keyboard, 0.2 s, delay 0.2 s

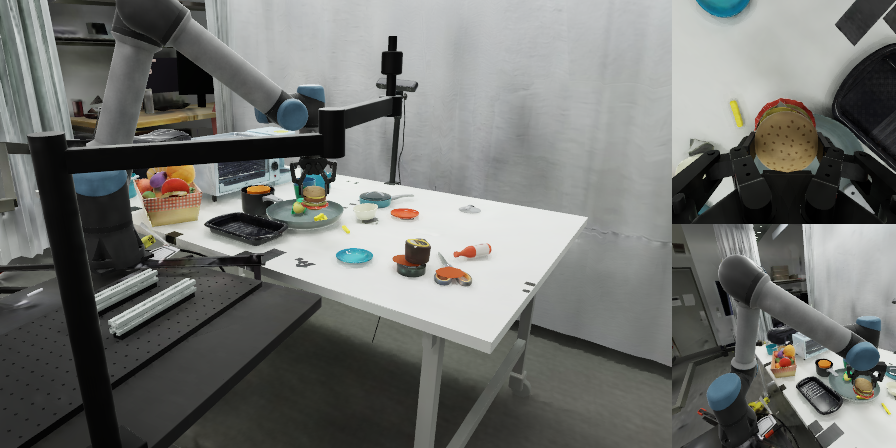R -66 396 1410, 1 100 1, -100 1 -6, 60. Camera 524, 0 33 94, 100 0 0

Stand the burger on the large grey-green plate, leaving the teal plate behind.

> a3 f2 w3 x40
